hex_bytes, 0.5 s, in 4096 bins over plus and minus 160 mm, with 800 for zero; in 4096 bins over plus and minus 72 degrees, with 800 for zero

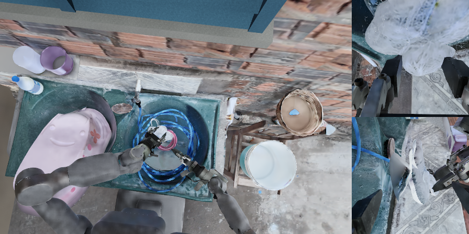R -9 1217 1, -76 9 64, -15 -99 -3, 88. L -69 1183 101, 39 77 50, -79 0 62, 45. Camera 1349, 0 99 15, 100 0 0

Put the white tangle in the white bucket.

8437E588C7FE80F7F50027FF800800800800800FFF
